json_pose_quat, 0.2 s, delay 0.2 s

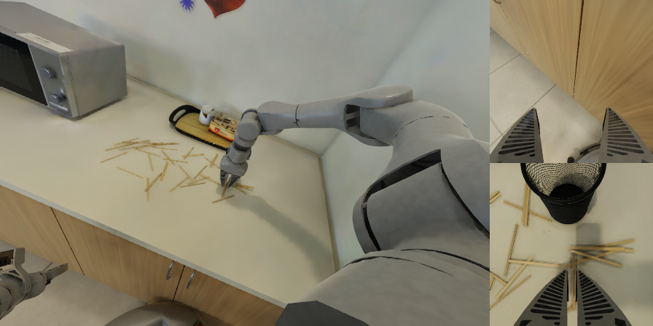R 518 -390 31, 11 -8 -99, -61 -79 0, 14. L 455 224 -176, 53 -2 -85, -2 -100 1, 119. Base. Head -33 45. Camera 60 -10 641, 57 -54 -62, -45 -84 32
{"right": {"position": [0.518, -0.390, 0.031], "rotation": [0.022, 0.944, -0.323, 0.066], "gripper": 0.014}, "left": {"position": [0.455, 0.224, -0.176], "rotation": [0.009, 0.962, -0.008, 0.274], "gripper": 0.119}, "base": [0.000, 0.000, 0.000], "head": [-0.583, 0.785]}

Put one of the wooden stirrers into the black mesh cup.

{"right": {"position": [0.519, -0.391, 0.028]}, "left": {"rotation": [0.009, 0.962, -0.008, 0.273]}}
